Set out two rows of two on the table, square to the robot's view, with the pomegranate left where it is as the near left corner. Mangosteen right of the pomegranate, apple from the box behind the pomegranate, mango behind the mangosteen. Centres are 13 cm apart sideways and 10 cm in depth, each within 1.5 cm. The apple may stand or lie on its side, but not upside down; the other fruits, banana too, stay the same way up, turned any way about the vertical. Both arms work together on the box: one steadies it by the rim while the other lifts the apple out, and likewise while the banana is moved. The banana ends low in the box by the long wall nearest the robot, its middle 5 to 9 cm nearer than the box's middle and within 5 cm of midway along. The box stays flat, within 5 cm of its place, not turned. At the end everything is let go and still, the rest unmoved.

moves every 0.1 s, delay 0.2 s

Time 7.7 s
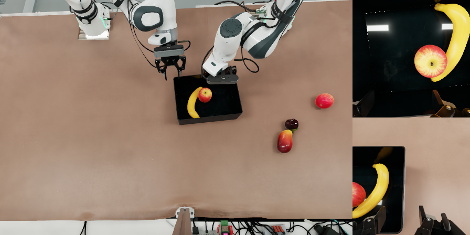C572 R488719369506581441401500490057e391598434 L541726369500600499400500501089e612590433

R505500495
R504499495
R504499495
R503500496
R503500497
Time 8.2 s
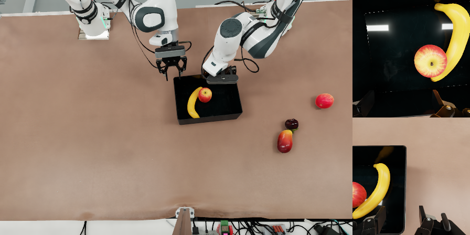C572 R489720368506580440400500490057e392599433 L541727369500600499400500501089e612590433

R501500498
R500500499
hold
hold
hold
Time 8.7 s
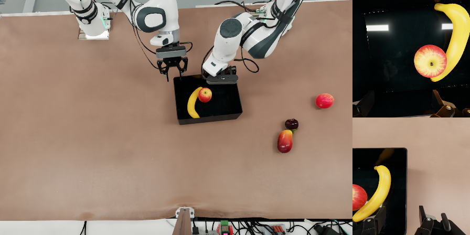C572 R490720368505580440400500491057e393600432 L541727369500600500400500501089e612590433

R501510495 L496500497501492500500
R503521488 L492500494501484500500
R502534489 L488501491501477500500
R501544492 L487502491501474500500
R501537497 L486502491501473499500
R502525500 L487502491502473499500
R503511500 L488502491502473499500
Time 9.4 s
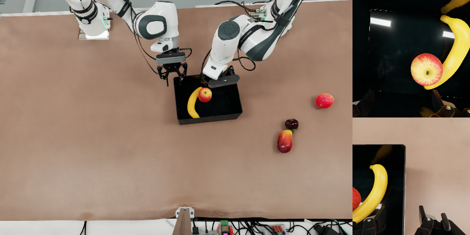C572 R489730365505579439400500491057e395604428 L537727366499600499403498475089e610592431

R503501499 L488501490502473499500
R502497499 L489501490502473499500
R501496500 L488500491502473498500
R501497500 L488500491502473498500
R500497500 L488500492502473498500
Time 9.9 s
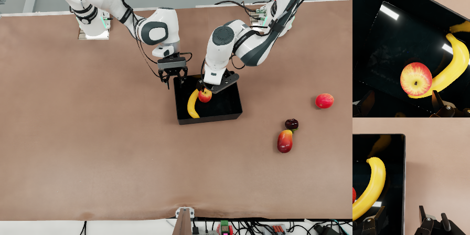C572 R490734364506580440400500491057e396607424 L532728362498600499418498443089e607594427

R500498500 L488500492502473499500
R499498500 L489500492502474499500
R499498500 L493507495502482499500
R499498500 L497514499502490499500
R499498500 L501522502502495499500
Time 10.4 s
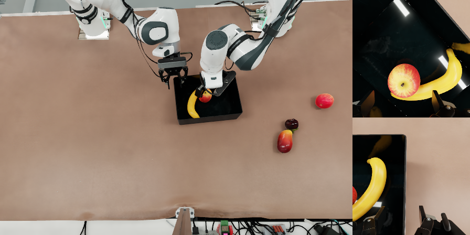C572 R490734364506580440400500491057e396607424 L527729358499600498441498419089e603597424

R499498500 L502527503502498499500
R499498500 L501529502
R499498500 L501530501
R499498500 L500530501
R499498500 L500530501
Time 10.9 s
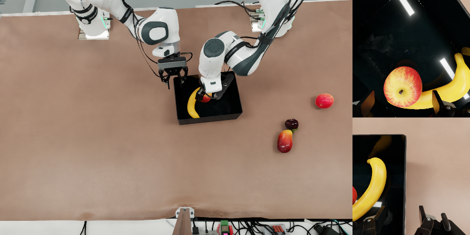C572 R490734364506580440400500491057e396607424 L528738359500600500444500417089e600601421

R499498500 L500522501
R499498500 L500515500
L499507499
L499502498
R499500501500500500476 L499499498
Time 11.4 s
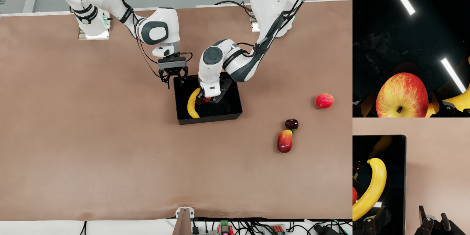C572 R490733364506580440400500491057e396607425 L528748359500600501443501418089e598605417

R499501501500500500476 L499498499
R499501502500500500460
R499501501500500500460 L500499500
R499500501501500500466
R498499501501500500478
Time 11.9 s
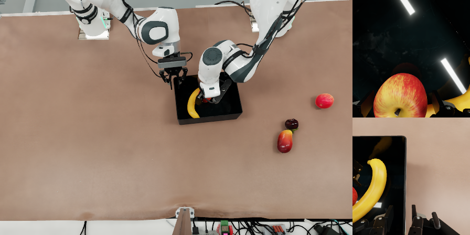C572 R490733364506579439400500491022e396607425 L527748359500600500444500417089e597606417

R499499502501500500493 L501499500500499500460
R499500502501499500494 L501499500500499500460
R499500502501499500494 L501499500500500500460
R499500502501499500494 L500499501500500500460
R499500502 L501500501500500500460
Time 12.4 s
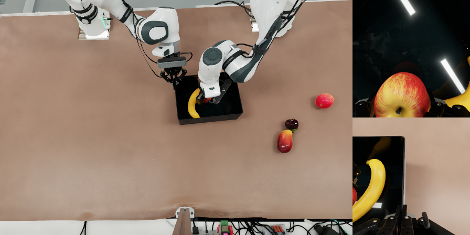C572 R490733364505579439400500491006e396607425 L527748359500600500444500417068e597606417

R499500502 L501500501500500500460
R499500502 L501500501500500500460
hold
hold
hold
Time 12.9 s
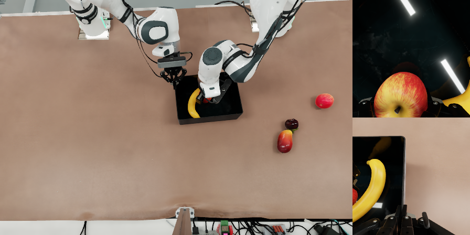C572 R490733364506579439400500491006e396607425 L527748359500600500444500417067e597606417

hold
L501490501
L501480501
L501465501
L501452502
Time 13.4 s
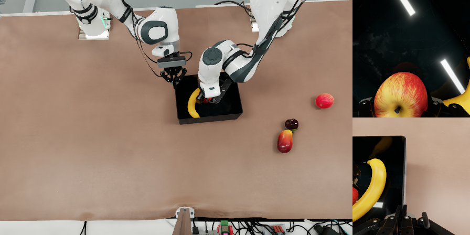C572 R490733365506580440400501490006e396607425 L527748359500600500444500417067e598605418

L503453504
L503451507
L503455509503500500490
L503460510504500500490
L504466510504501500490
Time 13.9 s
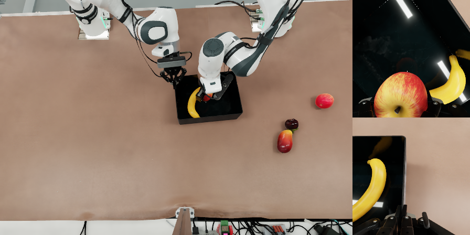C572 R490733364506580440401500490006e396607425 L527733356500600497445497417067e601600422

L504472510504501500490
L503476509504502501490
L503480509504502501490
L503482509504502501490
L503483509504502501490
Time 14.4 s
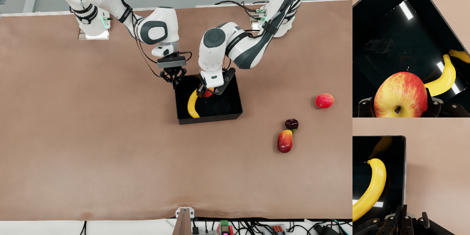C572 R490733364506580440401500490006e396607425 L527724357500600497446497416067e603596427

L503483509504502500490
L503483509504502500490
L503484508504502501490
L502486508504502501490
L502489508504502501490
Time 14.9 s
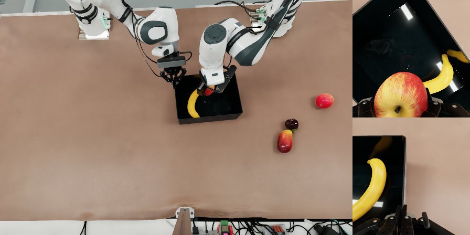C572 R490733365506580440401500490006e396606425 L527721357501600496446497416067e604595428

L502492508504503501490
L502493508505503501490
L502493508505502501490
L502493507504502501490
L502493505503502500490
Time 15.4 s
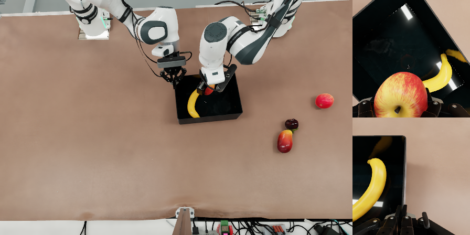C572 R490733365506580440401500490006e396606425 L527720358500600497446498416067e605594429

L501494503
L500497502
hold
hold
L499502499
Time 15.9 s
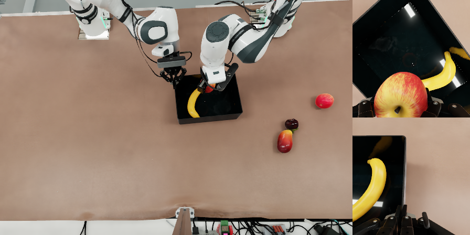C572 R490733365506580440401500490006e396606425 L528717359500600500444500417067e606593429

L499502499
L499502499
L499502499
L499502499
L499501499
L499501499
L499501499
L514502495500502500490
L528502492500505500490
L542502489500507500490
L537502493500505500490
L541499495499506501490
L542497497498507501490
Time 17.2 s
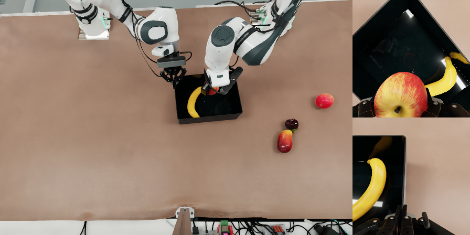C572 R490733365506580440400500490006e396606425 L535719355501600502440502420067e608593429

L548496497498508501490
L539495498497506501490
L541495498497506502490
L542496497497507502490
L547497496497508502490
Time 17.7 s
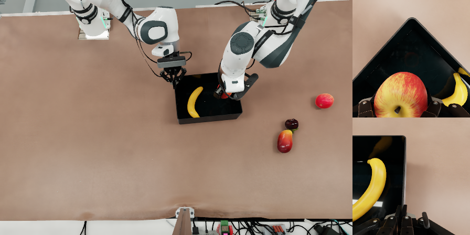C572 R490733365506580440400500490006e396606425 L549719352501600503433503426067e613591430

L539497498497506501490
L541497497497506501490
L541497497497507501490
L546497496497508502490
L538497497497506502490
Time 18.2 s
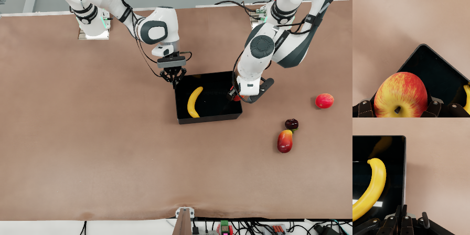C572 R489733365506580440400500490006e396607425 L563720348501600503426503432067e617589432

L540497497497506501490
L541496497496507501490
L545496496496508501490
L536496498496506501490
L538496498497506501490
